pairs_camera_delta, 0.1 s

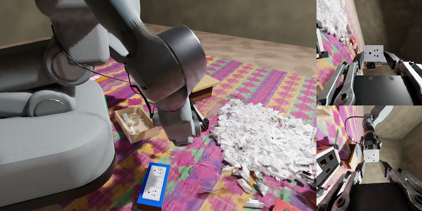R 62 -86 909, -3 -56 83, -16 -81 -56, 43. L 54 -114 955, 61 36 -71, -17 -82 -55, 58. Camera 663, 0 -86 -51

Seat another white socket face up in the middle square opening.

R: position x=-1 y=+7 z=-7 rotation rx=-0.1 ry=-0.2 rz=+0.2 grip=+1 | L: position x=+0 y=+0 z=+0 rotation rx=+0.0 ry=-0.1 rz=+0.0 grip=-42
